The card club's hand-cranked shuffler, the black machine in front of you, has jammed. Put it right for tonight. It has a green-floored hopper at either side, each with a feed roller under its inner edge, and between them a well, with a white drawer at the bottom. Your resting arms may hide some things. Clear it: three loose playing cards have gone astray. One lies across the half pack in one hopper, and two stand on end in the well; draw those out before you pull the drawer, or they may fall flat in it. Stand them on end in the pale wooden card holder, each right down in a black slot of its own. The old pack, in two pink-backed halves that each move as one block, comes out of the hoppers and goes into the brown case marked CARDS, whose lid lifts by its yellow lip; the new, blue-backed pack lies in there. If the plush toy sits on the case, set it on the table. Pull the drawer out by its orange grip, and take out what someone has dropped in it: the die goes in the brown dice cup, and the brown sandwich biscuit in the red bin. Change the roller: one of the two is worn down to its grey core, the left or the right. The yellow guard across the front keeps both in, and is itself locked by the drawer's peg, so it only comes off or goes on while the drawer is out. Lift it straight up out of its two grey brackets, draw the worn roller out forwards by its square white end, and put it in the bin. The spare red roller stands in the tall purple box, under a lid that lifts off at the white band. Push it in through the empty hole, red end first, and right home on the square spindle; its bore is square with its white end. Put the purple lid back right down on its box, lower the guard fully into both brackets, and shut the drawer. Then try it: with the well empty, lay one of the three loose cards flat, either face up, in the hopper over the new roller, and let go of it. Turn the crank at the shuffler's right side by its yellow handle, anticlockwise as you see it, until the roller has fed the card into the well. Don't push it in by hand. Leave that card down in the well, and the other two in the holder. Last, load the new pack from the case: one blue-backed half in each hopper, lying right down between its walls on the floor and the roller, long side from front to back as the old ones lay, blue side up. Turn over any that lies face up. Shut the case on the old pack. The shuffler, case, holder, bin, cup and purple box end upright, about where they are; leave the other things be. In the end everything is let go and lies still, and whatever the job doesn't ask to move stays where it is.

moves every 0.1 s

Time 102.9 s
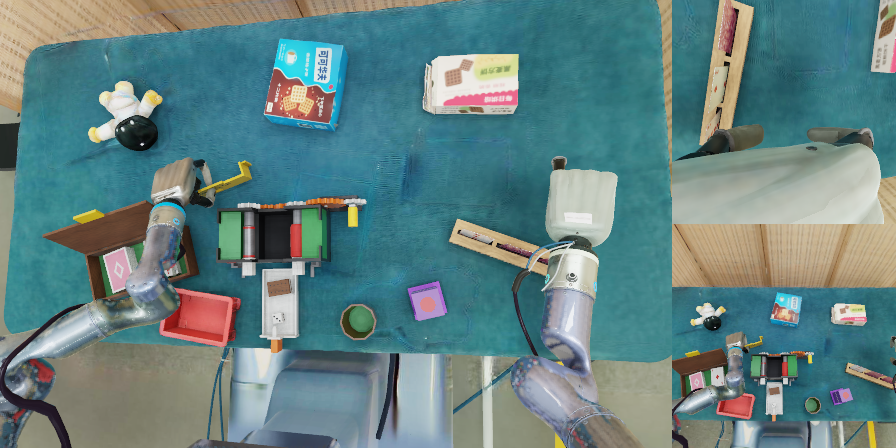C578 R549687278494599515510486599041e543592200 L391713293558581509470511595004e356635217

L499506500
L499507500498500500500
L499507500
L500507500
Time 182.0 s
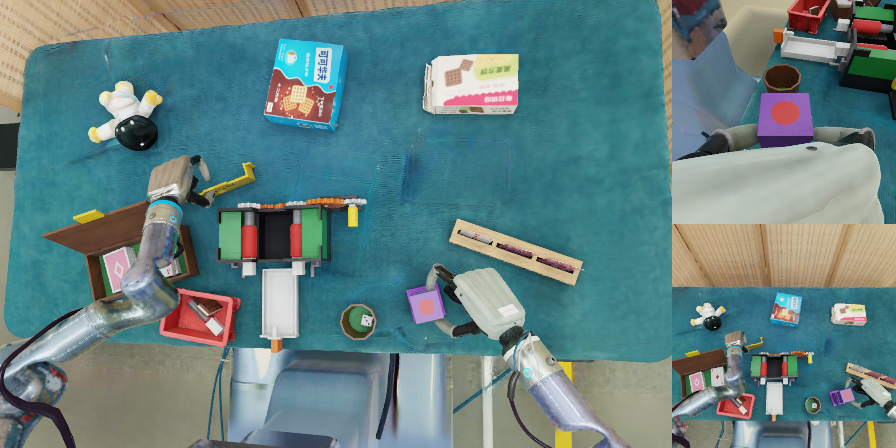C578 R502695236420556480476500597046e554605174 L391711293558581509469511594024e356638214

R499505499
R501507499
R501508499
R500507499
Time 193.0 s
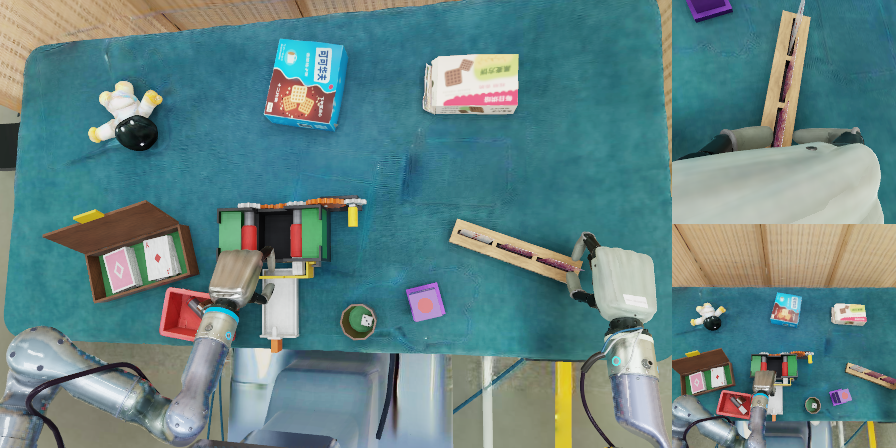C578 R558701252452585521519487597017e552606183 L425709247559580489501512599021e370632222

hold
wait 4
L500484499497501500500
L500469498494502500500
L491465502489500497493
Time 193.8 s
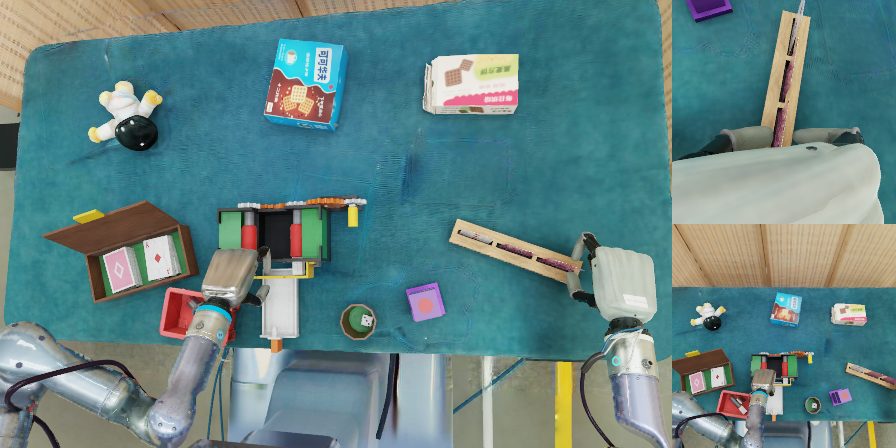C578 R558701252452585521519487597017e552606183 L424701246558579482503520598021e367627223

L482470503485498495493
L472478509489494494494
L470485511493491493500
L467489510494490493500
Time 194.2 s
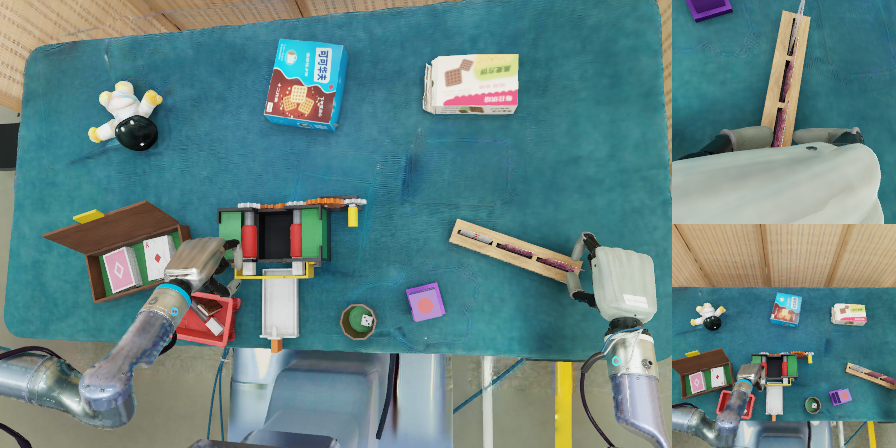C578 R558701252452585521519487597017e552606183 L413693249567571477497534594015e350617223

L481493506497494495500
L480493505496491496500
L474490504493487493500
L478493505496490495500
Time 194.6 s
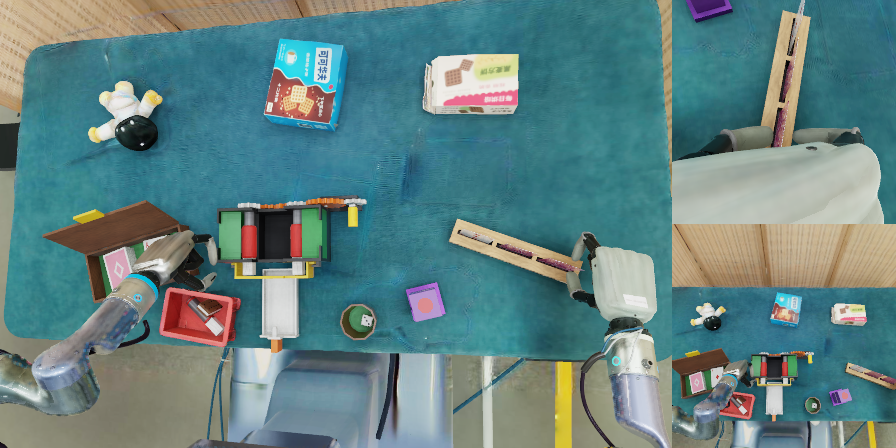C578 R558701252452585521519487597017e552606183 L403690252574564483486541590015e339613218

L489498497495489497500
L494499490492485496500
L495502485490484498495
L500505482490483499495
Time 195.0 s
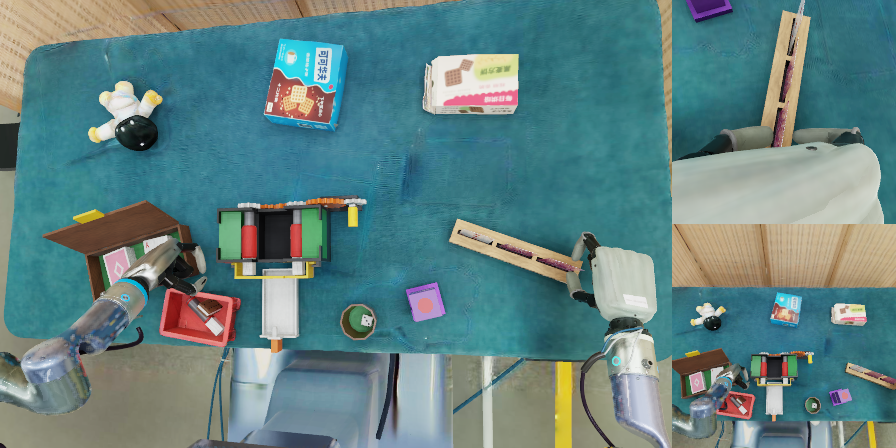C578 R558701252452585521519487597017e552606183 L400690247580560493468552580009e339613217

L507507478490483500500
L510508475490484500500
L514509473490485500500
L515510472489485501500
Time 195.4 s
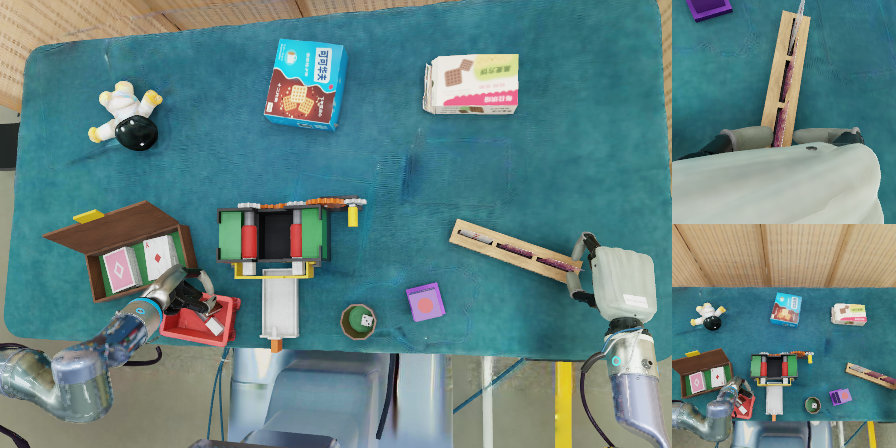C578 R558701252452585521519487597017e552606183 L404694237580560505450562561008e348619221

L518511471489485502500
L519512470490484502500
L513507480494492501500
L513507481493492501500
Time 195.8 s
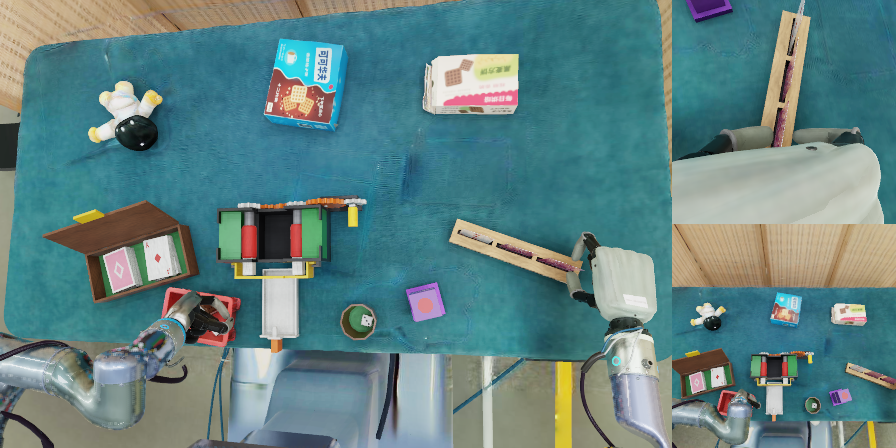C578 R558701252452585521519487597017e552606183 L410698228577562513439567542008e359625223

L516509477491486501500e523505504
L514507479493492501500e517500504
L513508480493492501494
L517510475492486501494
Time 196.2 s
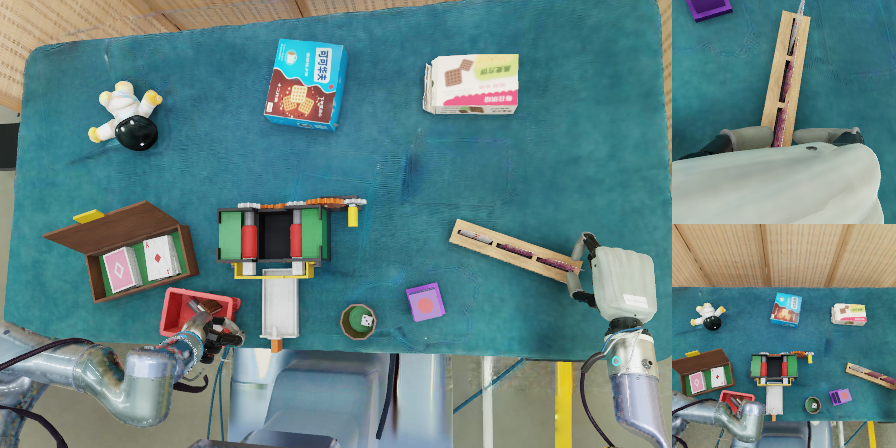C578 R558701252452585521519487597017e552606183 L416701219573565520432569523000e366627224

L514507479493491501500
L513507480493492501500e515500501
L516510476492486502500e517501501
L514507480493491500500
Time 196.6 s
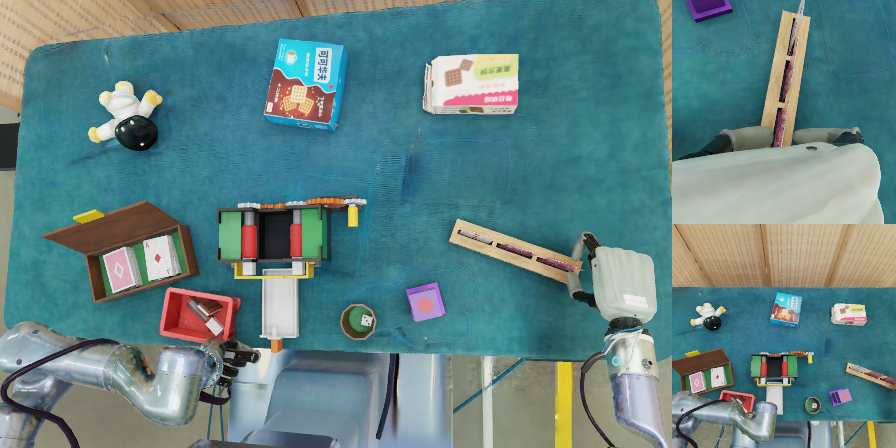C578 R558701252452585521519487597017e552606183 L421704210568569524428569505000e373629223

L512510484494493500500
L511514485494491501500
L513513483494492500500e510504498
L508509489496495500500e507497501
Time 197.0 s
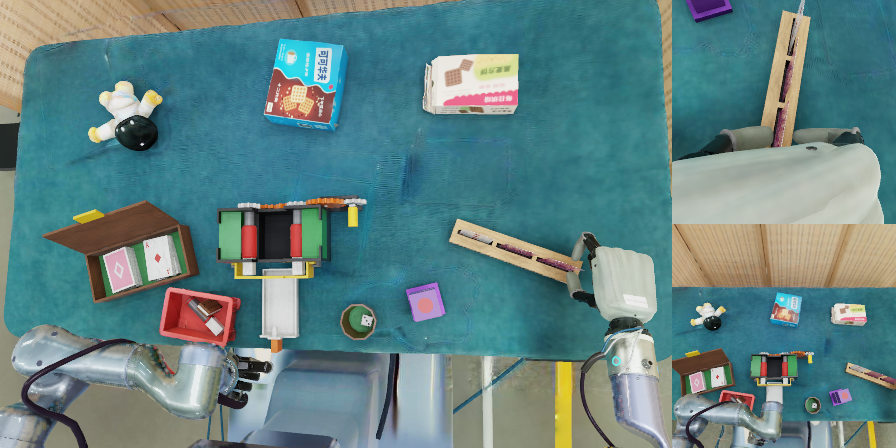C578 R558701252452585521519487597017e552606183 L426709204565572526428568491000e376632222

L504509497
L501510502
L502510502
L501509501
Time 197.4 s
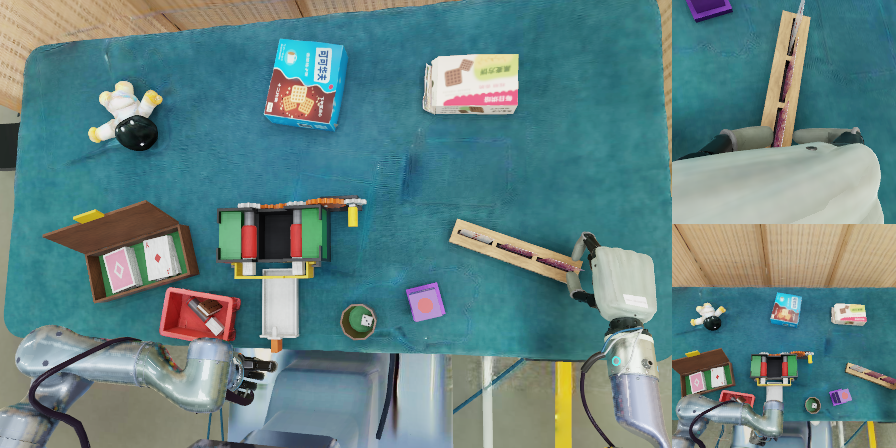C578 R558701252452585521519487597017e552606183 L426713204564572526428568490000e377632222

L501508501e502494503
L501507501500499500500e503492504
L501506502
L501506502
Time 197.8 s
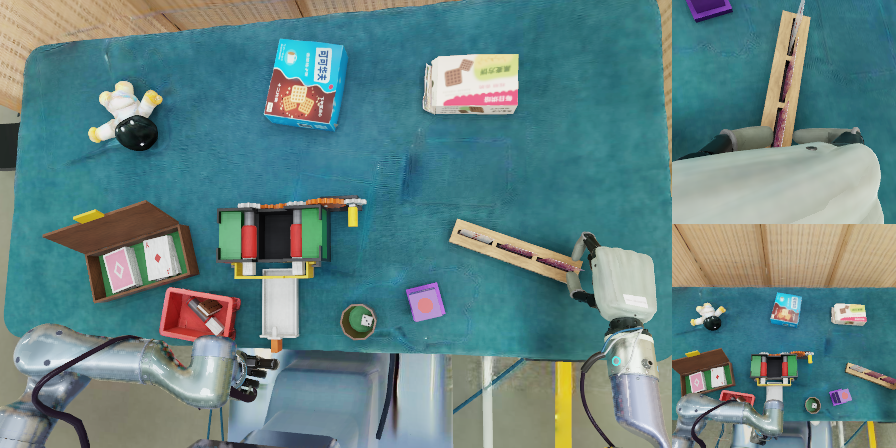C578 R558701252452585521519487597017e552606183 L426716205564572526428568489000e378631223

L501504501
L501502501
hold
hold
L501502510
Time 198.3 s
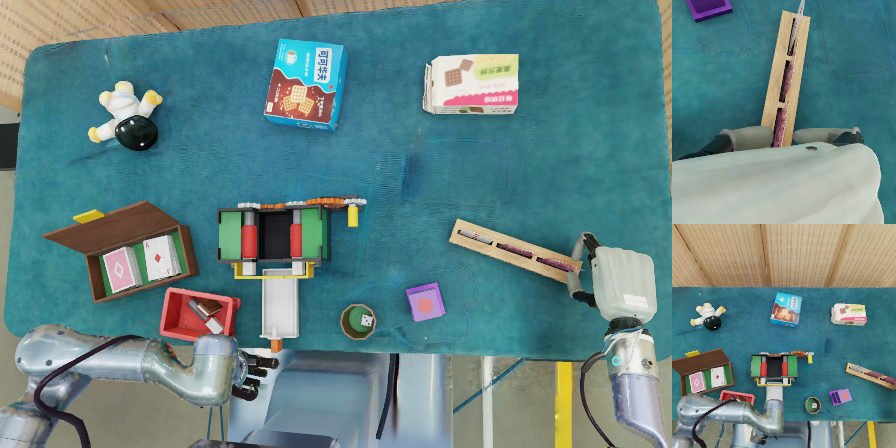C578 R558701252452585521519487597017e552606183 L426717205564572526428568490000e378631223

L500503520
L500501529
L500500533
L500500535
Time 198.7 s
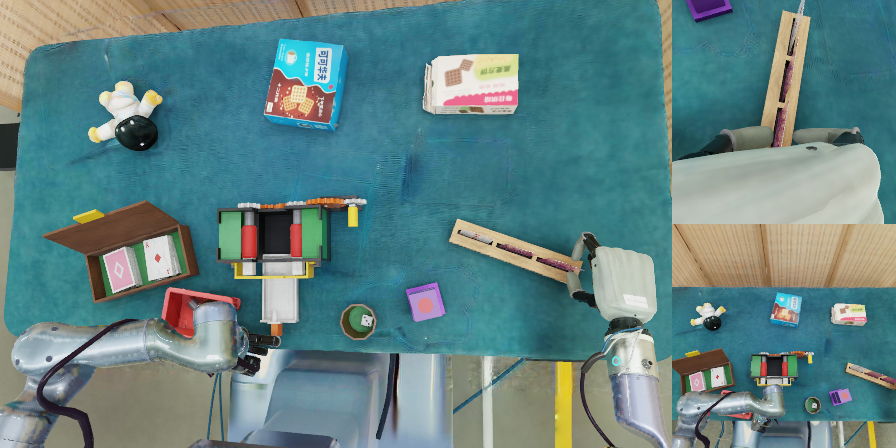C578 R558701252452585521519487597017e552606183 L426717216564572525428568490000e379629224

L500499534
L500499521
L500499518
L501500520e509491503
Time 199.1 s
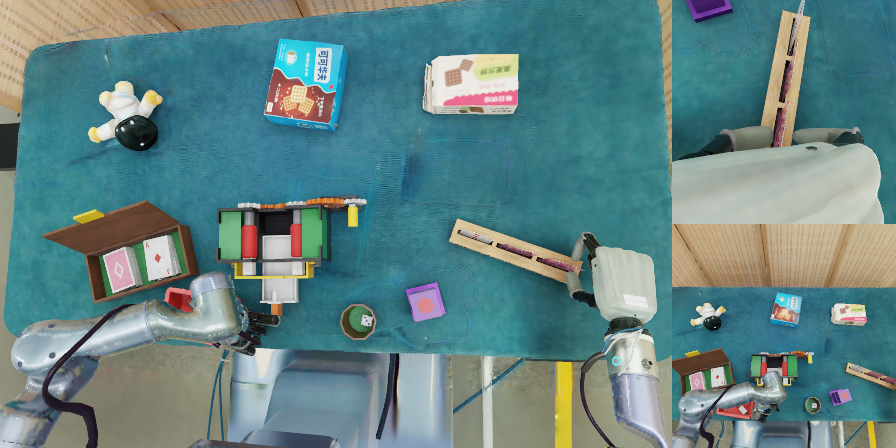C578 R558701252452585521519487597017e552606183 L426717225564572525428568490000e381627225

L501500521e510491503
L501499513
L501499511
L501499511
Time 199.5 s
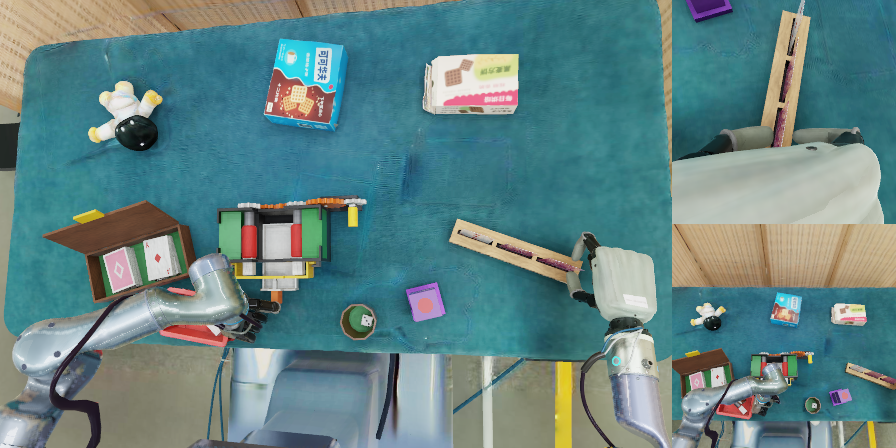C578 R558701252452585521519487597017e552606183 L426717231564572526428568490000e384624225

L500500511
L501500508
L501500508
L502500505
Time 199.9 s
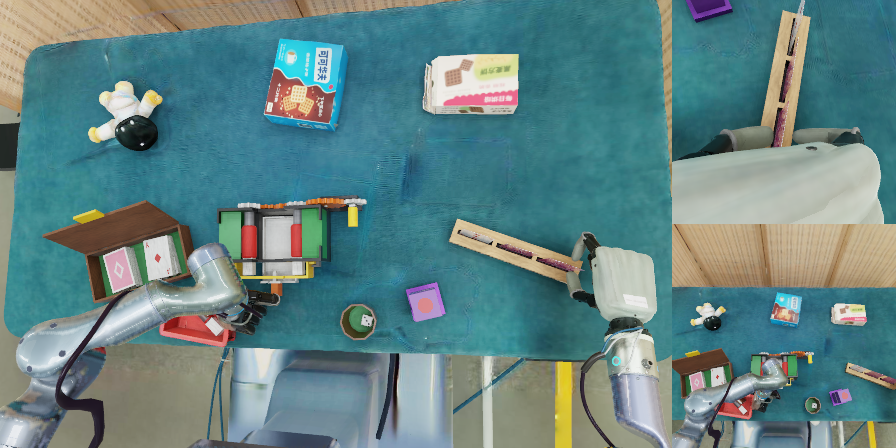C578 R558701252452585521519487597017e552606183 L425717234564572526427568490000e386624225

L502500505
L501500506
L501499506
L501500505
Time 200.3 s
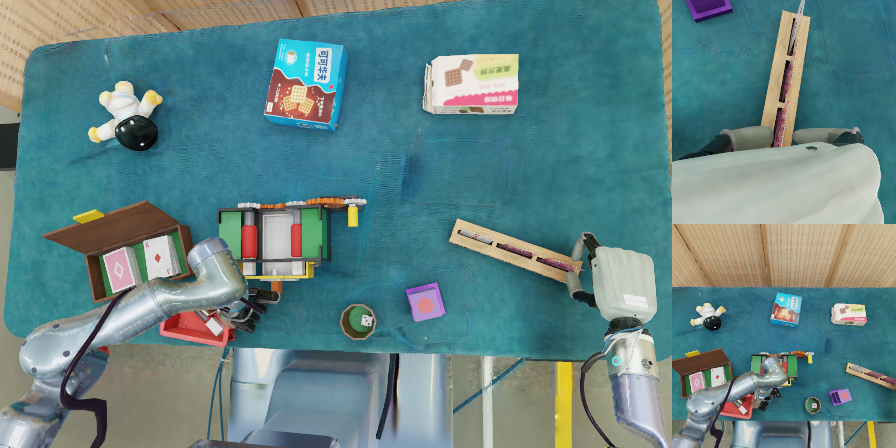C578 R558701252452585521519487597017e552606183 L425717235564572525427568489000e387624225

L501500504
L501500504
L501500504
L501500504
L501500504
L501500504
L501500504
R500507501499501500500 L501493495
R501514501498501501500 L501485487
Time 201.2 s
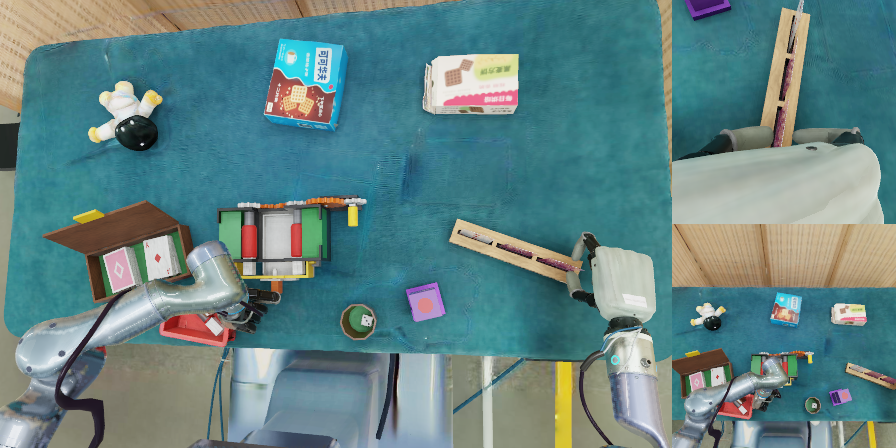C578 R558702252452585521520487597017e552607183 L426716235564572527428568489000e386623225

R500514500 L500474486500501500520
R500511500 L500467491499501500520
R499511499 L500464493499501500513
R499507499499499500485 L487472499501500504526
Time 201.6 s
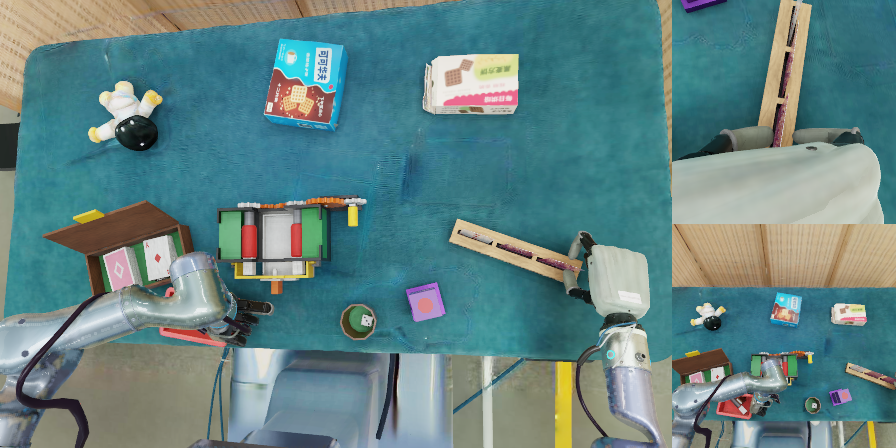C578 R558708253451585521521488597009e551612183 L425703231563573528427567489020e381617228

R499503499499499500485 L474481506503499509525
R501500500 L471487508503499510513
L470493507503500510514
L467498508504499511513
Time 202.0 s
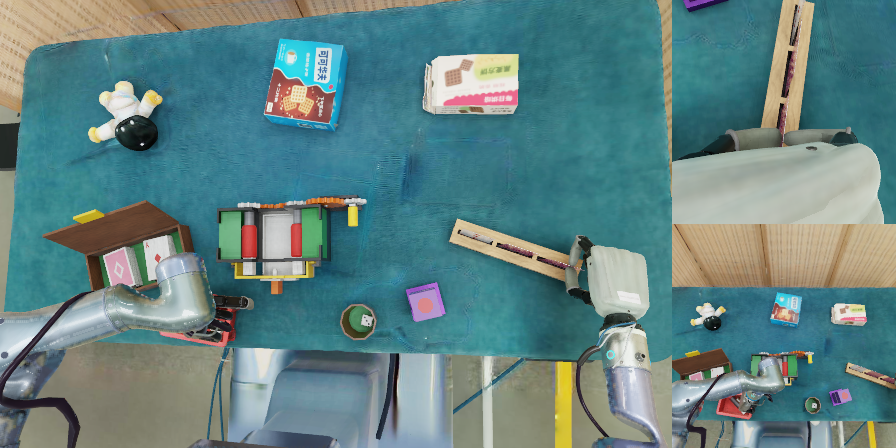C578 R558708253451585520520489597000e551612184 L413699235552579533418557491043e379613229

L465500509504499511507
L478500505502500507500
L478501505502500507510
L471502508504499510510
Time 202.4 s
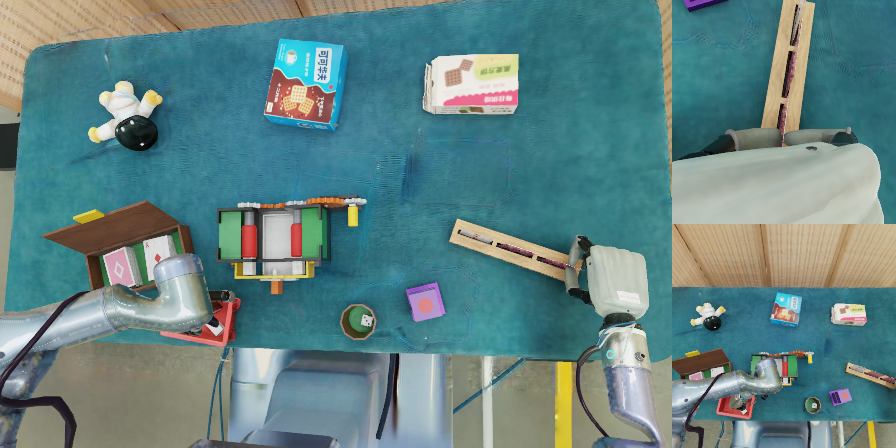C578 R558708253451585520520489597000e551612184 L402699238541583537412547492050e378612229

L464503510504499512507
L479502505502500507500
R500492500 L479502505502499507509
R500483500 L471503507503498510509
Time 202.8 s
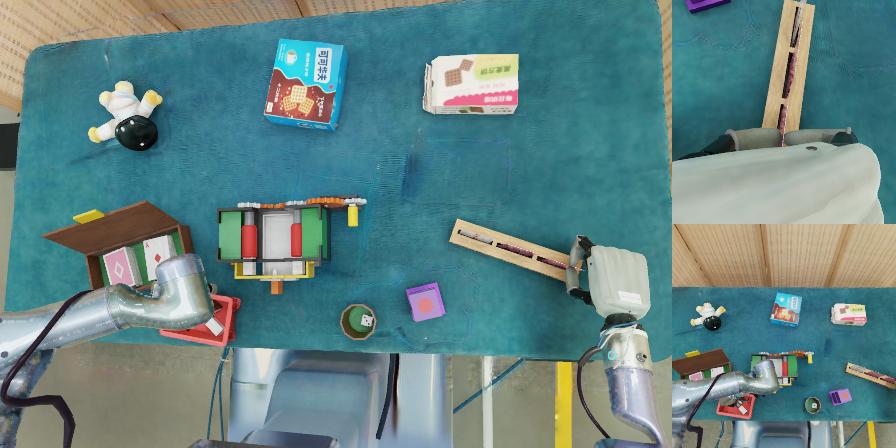C578 R558706252451585519520489597000e551610184 L392700241530586542407536493056e377613229

R500479500 L464504509504498512506
R500488500 L479502505502499507500
R500488501 L479502505502499507509
R499483500 L471504507503499510509e503500500
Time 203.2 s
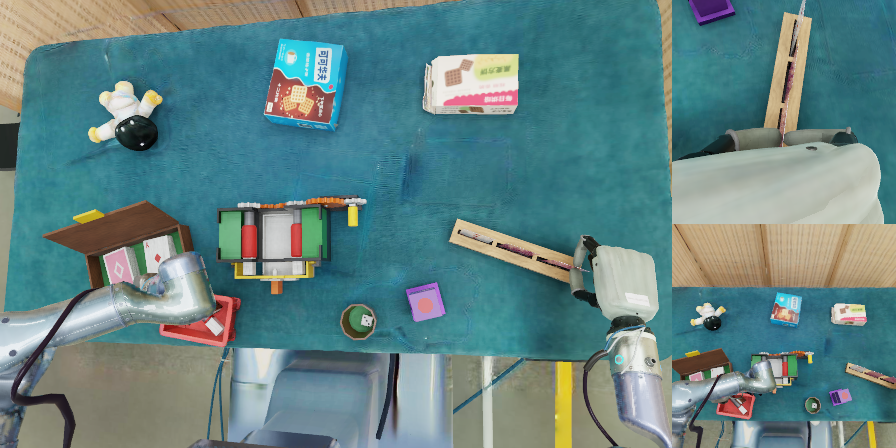C578 R558700252451585519520489597000e552604183 L380702245518587546403524493061e377614229

R501479501 L465504509504499512506e503502500
R500488501 L481502505502499507500
R499496501 L480503505502499507510
L474504506503499509510
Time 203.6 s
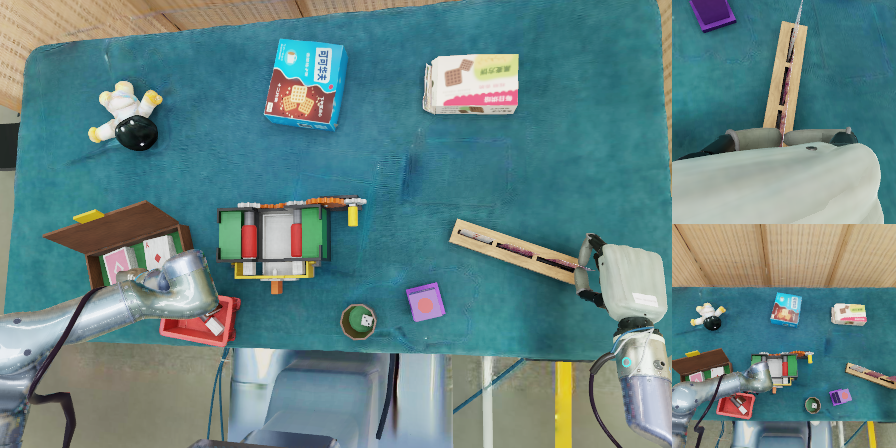C578 R558696252451585519520489597000e552599183 L370703248506586551401512492068e378616229

L474504506503499509506
L480504505502499507500
L488503502501500504500
L493506501500500502505
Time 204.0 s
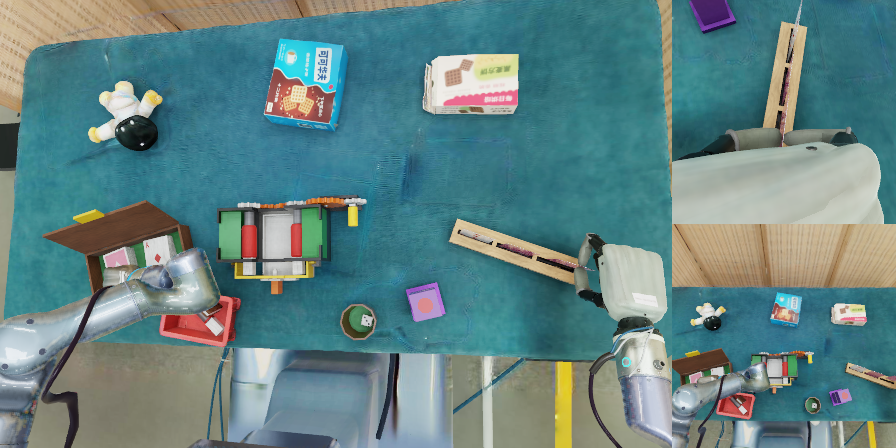C578 R558696253451585519520489597000e552599183 L363704250498585553400504491069e379619228

L495510500500500501505
L496510500
L496508500500500501500
L496507500
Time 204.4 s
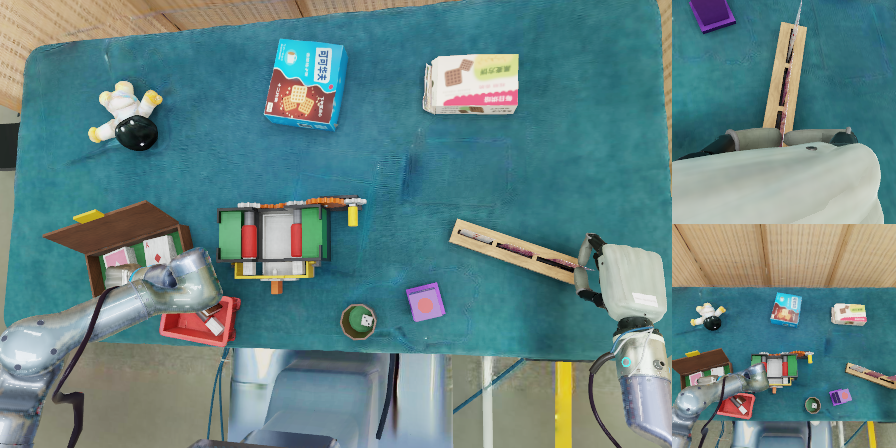C578 R558695253451585519520489597000e552599183 L361708251498584554400503491070e380621227

L497507499500500502500
L497507500
L498506500
L499504500
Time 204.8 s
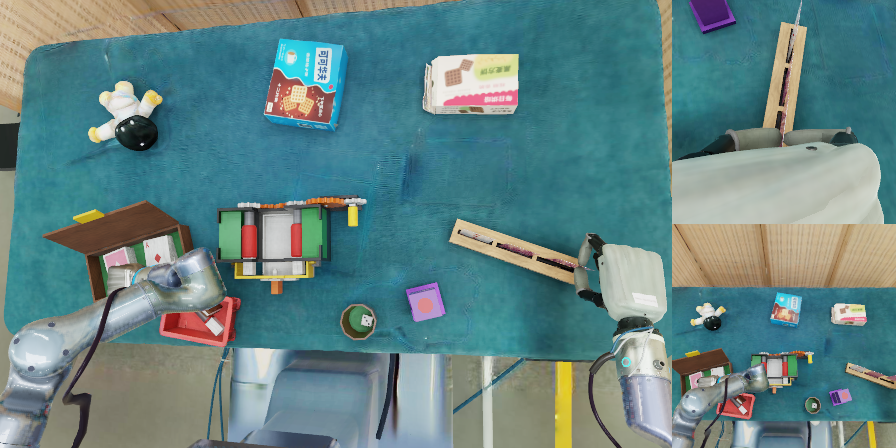C578 R558695253451585519520489597000e552599183 L360710251496584554400501491070e381624226

L499502499
hold
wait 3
R496494512502501500500
R491488525503501501500
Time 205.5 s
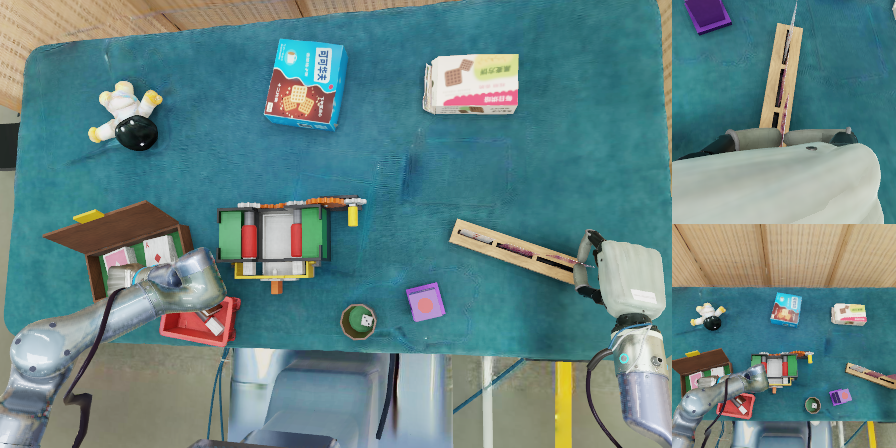C578 R557694256451585521521488597000e551599184 L360711251496584554400501491070e381624226

R491488522503501501500
R491489521503501500500
R489488526503501501500
R486484532504500502500
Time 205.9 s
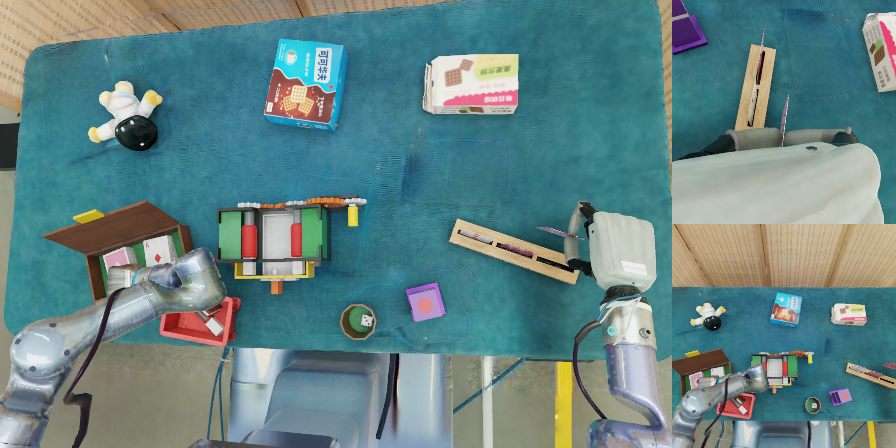C578 R553689266451583526522483596000e550597188 L360711251496584554400501491070e381624226

R492490520
R490491519502500501500
R487489525
R483484531503500501500
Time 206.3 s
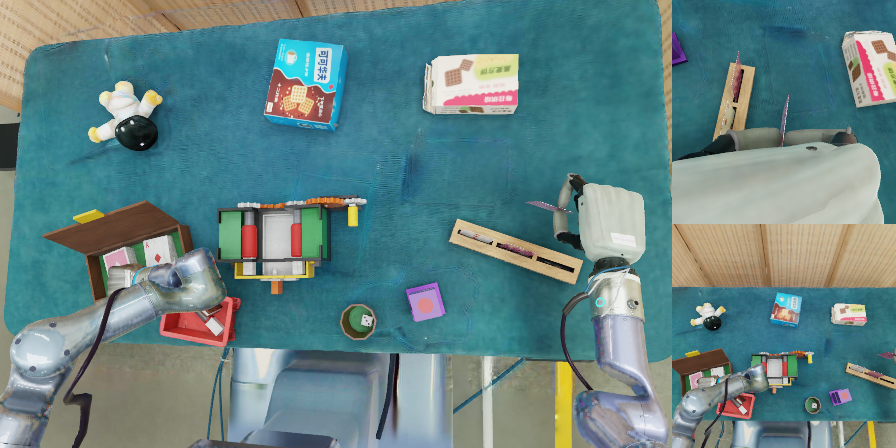C578 R548684276450582528522481596000e548595192 L360711251496584554400501491070e381624226

R490489520
R488491518502500501500
R484490522
R479486528502499502500
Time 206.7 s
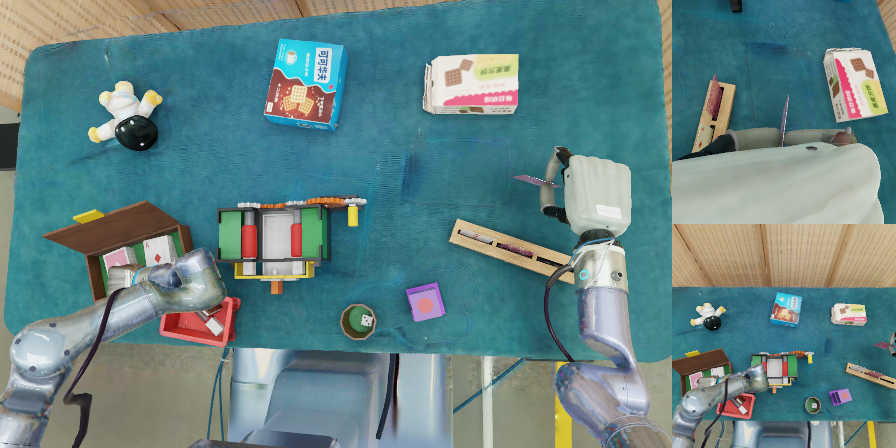C578 R542680285449581530522479595000e546594196 L360711251496584554400501491070e381624226

R487490518
R486491517501500501500
R481490521500499501500
R475486525501498502500
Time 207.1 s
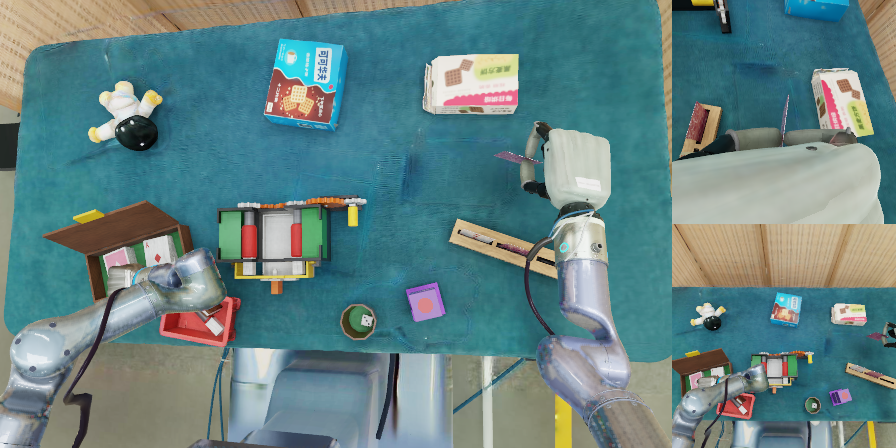C578 R535675294447579530521478595000e543592201 L360711251496584554400501491070e381624226

R485491516
R483492514500499502500
R476492516498497502500
R471489520499496502500
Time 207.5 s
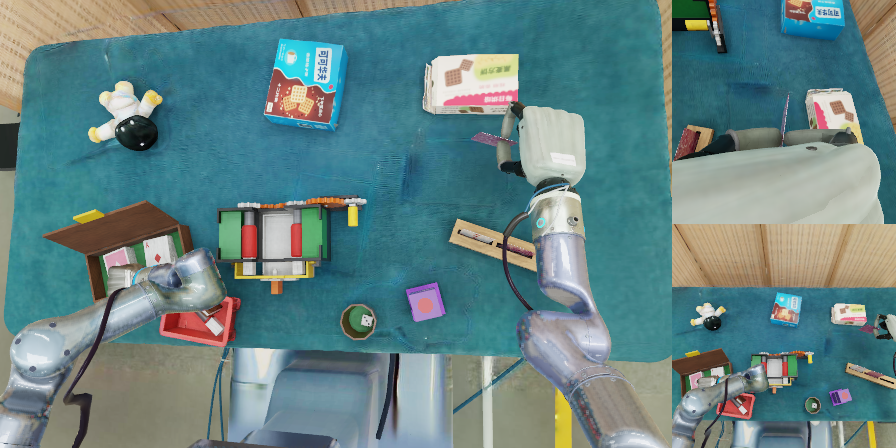C578 R525672300444578527518480596000e539590205 L360711251496584554400501491070e381624226

R482492514
R479495509498498501500
R471496508496496502500
R465493510496494502500
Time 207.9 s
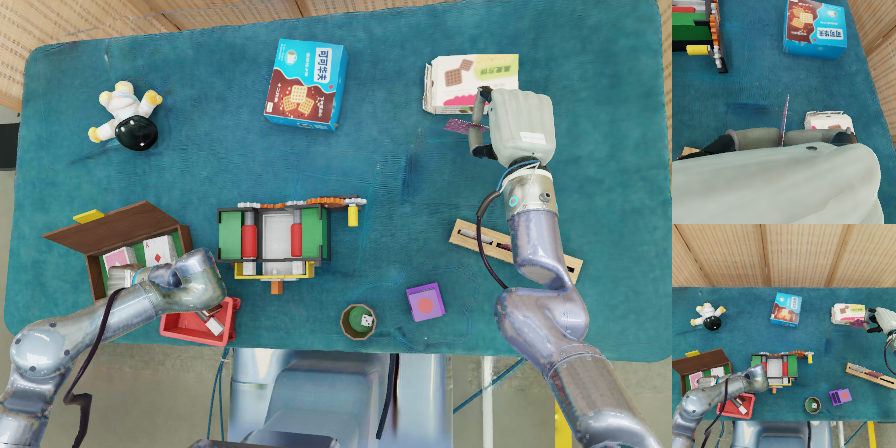C578 R515669305441578521514484598000e535588209 L360711251496584554400501491071e381624226

R479496507498497501500
R478497503497497501500
R471499499494495502500
R463498499494493502500
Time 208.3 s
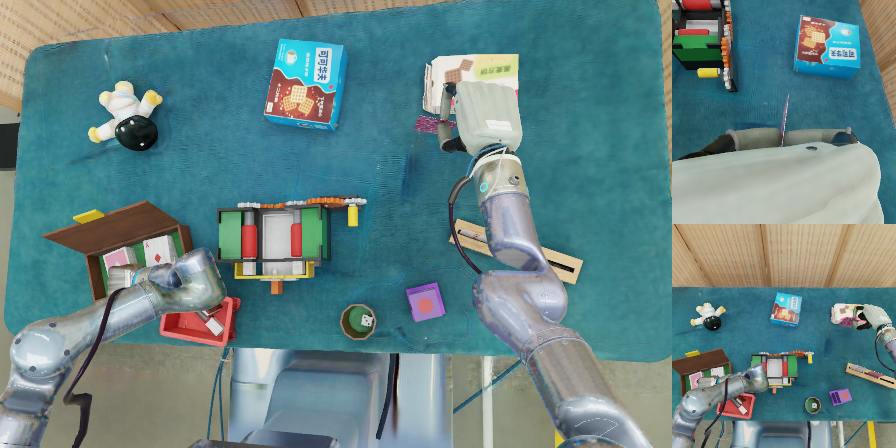C578 R503668305438577512507490599000e531585211 L360711251496584554400501491071e381624226

R477499500496496501500
R478500498496496501500
R473502495494495501500
R465500495493493502500
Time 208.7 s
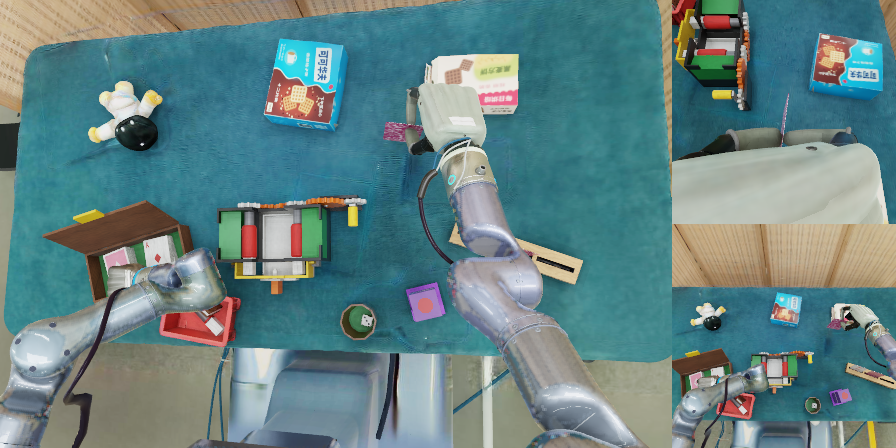C578 R491668304436577502500498600000e527582214 L360711251496584554400501491071e381624226

R478500497496496501500
R478501496496496501500
R470504493494495501500
R464503492493494501500
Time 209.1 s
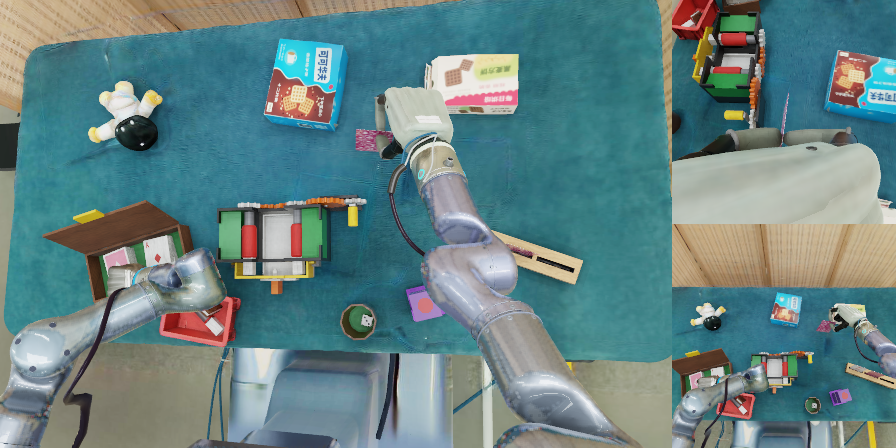C578 R480668302435575491493505600000e522581216 L360711251496584554400501491071e381624226

R477502495495496501500
R478503494495496501500
R472504492494496501500
R465504489493495501500
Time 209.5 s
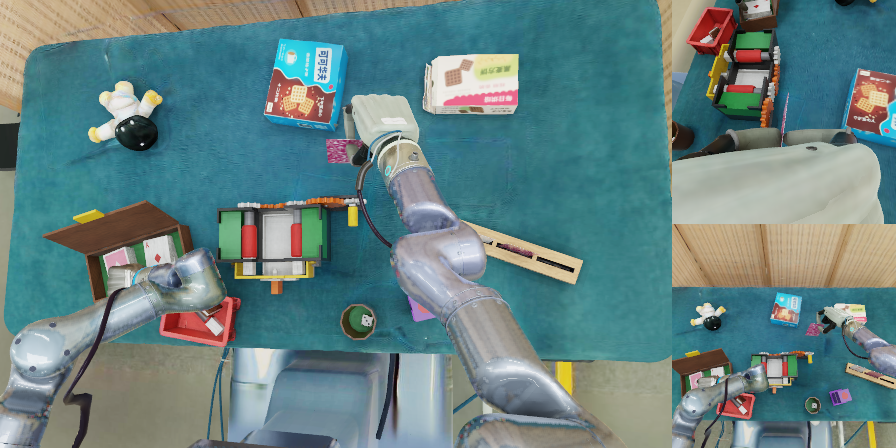C578 R470669299434573483487512598000e518580219 L360711251496584554400501491071e381624226

R478504493496496501500
R478504493496497501500
R473505490494497500500
R466505487493495501500
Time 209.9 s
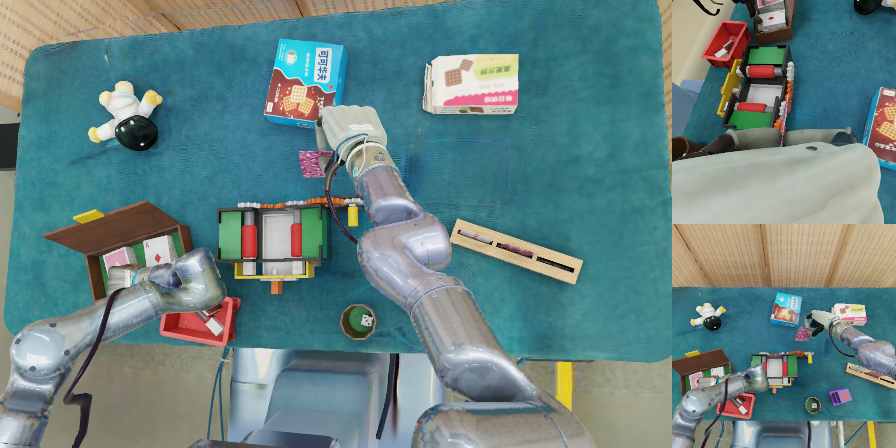C578 R457671295435570472481521596000e511579221 L360711251496584554400501491071e381624226

R478504492495497501500
R479505491495498500500
R473506488495497500500
R468507484494496500500
